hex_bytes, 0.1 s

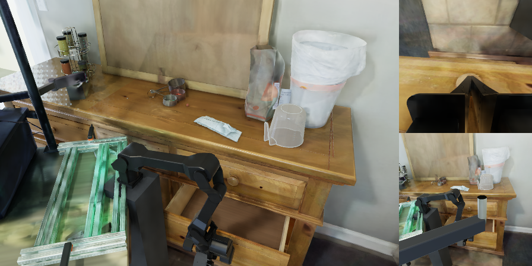R 51 972 613, 25 93 28, -91 13 40, 0. Camera 591, 0 56 83, 100 0 0

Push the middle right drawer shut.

7C37FE8188027EC7F7FFF
